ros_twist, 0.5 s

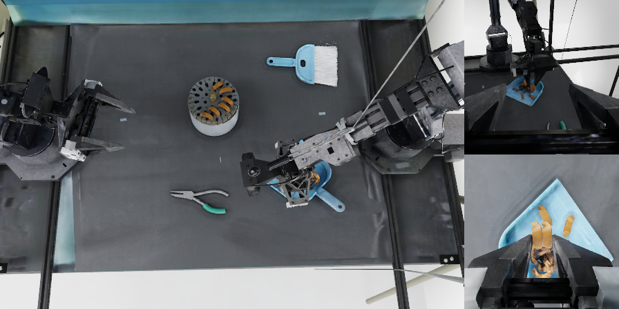R -118 -158 67, 0 2 -100, 99 13 0, 20. L -61 186 296, -21 -98 -3, -98 21 1, 67. Camera -319 -11 993, 28 -2 -96, -2 -100 1

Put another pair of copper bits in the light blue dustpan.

right_twist: {linear: {x: 0.002, y: 0.001, z: -0.016}, angular: {x: 0.00, y: 0.00, z: 0.00}}
right_gripper: {position: 0.000}
left_twist: {linear: {x: 0.000, y: 0.000, z: 0.000}, angular: {x: 0.00, y: 0.00, z: 0.00}}
left_gripper: {position: 0.067}
